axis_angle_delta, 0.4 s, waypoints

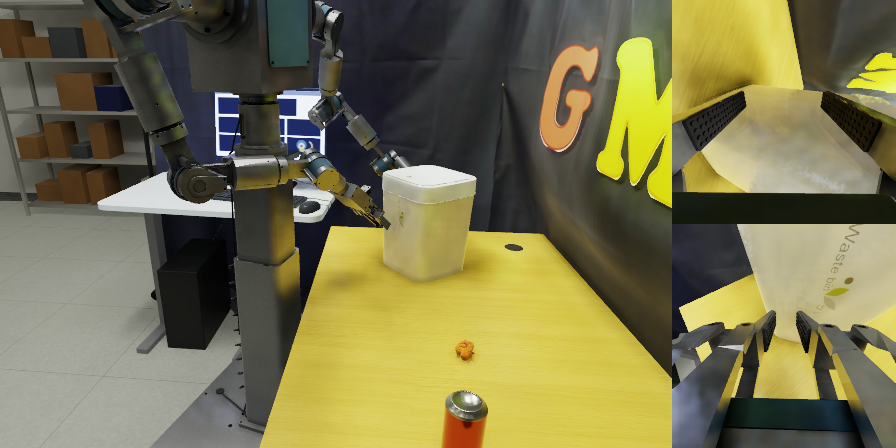R 257 220 156, 32 69 -64, 91 -43 -1, 28. L 414 431 138, 65 -67 -35, 30 -20 93, 93. Base. Camera 591 -1022 620, -34 88 -34, 93 36 0

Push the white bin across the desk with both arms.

right position: 0.1 0.5 0.2; rotation: 0.97 0.19 0.15 0.2; gripper: 0.0
left position: -0.4 -0.2 0.0; rotation: 0.68 0.73 -0.06 0.6; gripper: 9.3
base: 0.0 0.0 0.0
